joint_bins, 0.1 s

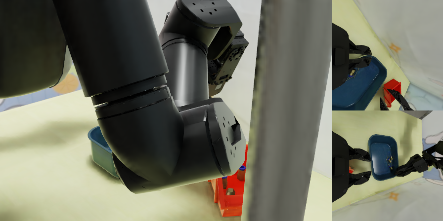R joints -7 -24 36 -126 44 54 81, 342 -39 106, 11 50 -86, 99 -12 6, 37. L joints 6 20 -11 -120 -7 55 -42, 416 117 59, 46 -55 -70, -71 -70 8, 6. Camera -210 -628 498, 60 69 -41, 76 -65 0

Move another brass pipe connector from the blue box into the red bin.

115 134 134 147 117 108 131 105 128 128 128 128 128 128 128 3
